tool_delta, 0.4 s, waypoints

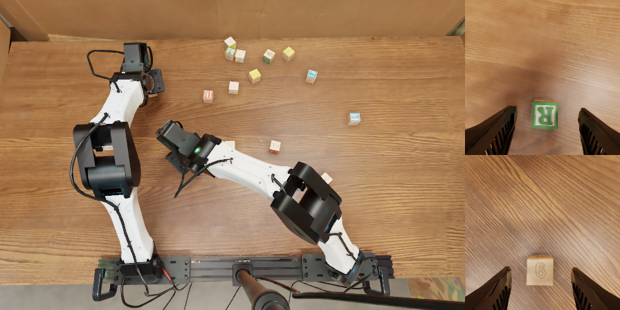R -145 828 288, -35 87 33, 69 1 72, 54. L -264 832 526, -13 83 53, 97 -1 25, 55. Camera 893, 0 95 32, 100 0 0

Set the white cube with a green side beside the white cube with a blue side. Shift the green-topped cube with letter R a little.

R490500517500496500500 L488499516501496500499
